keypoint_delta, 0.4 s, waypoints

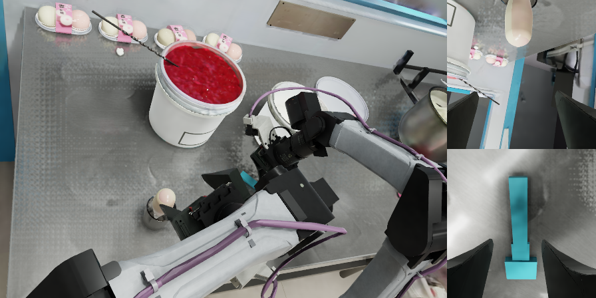R 385 654 470, -22 97 14, 56 1 83, 54. L 143 494 286, -27 84 47, -69 17 -70, 86. Camera 704, 31 74 60, 92 -38 0

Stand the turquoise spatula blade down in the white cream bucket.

R497510508504503502508497510 L500500500497501497503499503
